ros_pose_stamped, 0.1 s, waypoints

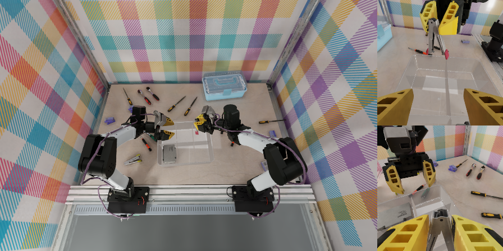R 312 -35 187, 29 92 -26, 95 -32 -7, 26. L 291 93 154, 5 -97 -26, -99 -8 10, 58. Camera -162 6 950, 51 0 -86, 0 -100 -1
right_pose: {position: {x: 0.3120, y: -0.0345, z: 0.1870}, orientation: {x: -0.657, y: -0.446, z: -0.478, w: 0.376}}
right_gripper: {position: 0.0258}
left_pose: {position: {x: 0.2910, y: 0.0929, z: 0.1543}, orientation: {x: 0.603, y: -0.513, z: 0.421, w: 0.442}}
left_gripper: {position: 0.0581}

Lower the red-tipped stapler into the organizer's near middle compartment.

right_pose: {position: {x: 0.2929, y: -0.0501, z: 0.1594}, orientation: {x: -0.794, y: -0.379, z: -0.414, w: 0.236}}
right_gripper: {position: 0.0118}
left_pose: {position: {x: 0.2345, y: 0.1874, z: 0.1446}, orientation: {x: 0.714, y: -0.554, z: 0.339, w: 0.262}}
left_gripper: {position: 0.0588}
